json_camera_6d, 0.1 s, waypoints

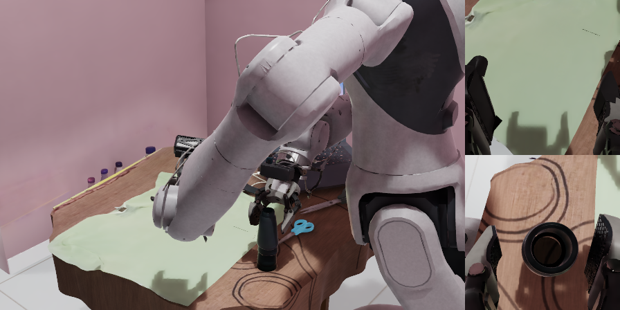R 77 158 1342, -38 85 -37, -88 -21 42, 71. L -75 81 1251, 0 -5 100, 99 13 0, 78. Camera 817, 0 -91 -42
{"right": {"position": [0.077, 0.158, 1.342], "rotation": [-0.281, -0.485, -0.828, -0.880, -0.214, 0.424], "gripper": 0.071}, "left": {"position": [-0.075, 0.081, 1.251], "rotation": [0.129, -0.990, -0.047, 0.992, 0.129, 0.005], "gripper": 0.078}}

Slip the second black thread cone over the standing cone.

{"right": {"position": [0.086, 0.131, 1.348], "rotation": [-0.282, -0.484, -0.828, -0.880, -0.213, 0.425], "gripper": 0.072}, "left": {"position": [-0.075, 0.081, 1.251], "rotation": [0.132, -0.990, -0.046, 0.991, 0.132, 0.006], "gripper": 0.078}}
